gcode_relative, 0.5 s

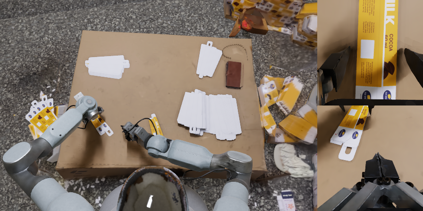R 443 189 68, 47 66 -59, 81 -59 -1, 0. L 505 353 10, 13 11 -99, 65 -76 0, 71. Camera 70 0 1389, 35 0 -94, 3 -100 1

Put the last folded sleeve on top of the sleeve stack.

T2 G91 G1 X0.4 Y-1.5 Z3.7 A0.2 B-0.2 C-0.2 S48.4
